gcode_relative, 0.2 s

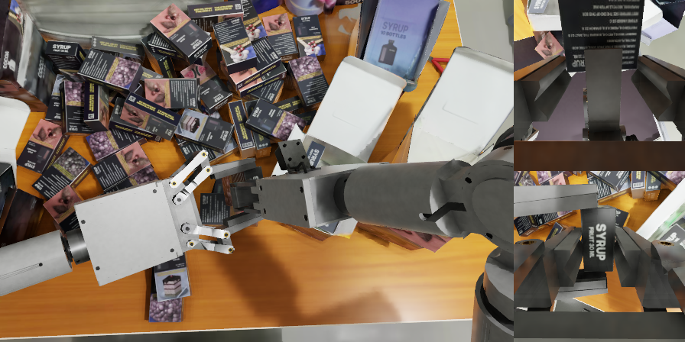R 476 -95 217, 24 38 -89, 25 -92 -32, 25. L 475 -91 224, 35 -90 -27, 90 25 36, 53. Camera 353 -82 728, 28 -3 -96, -2 -100 2

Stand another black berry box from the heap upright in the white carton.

T1 G91 G1 X0.0 Y0.0 Z0.0 A0.0 B0.0 C0.0 S18.2
T2 G91 G1 X1.6 Y0.0 Z1.7 A-0.4 B0.0 C0.3 S68.1
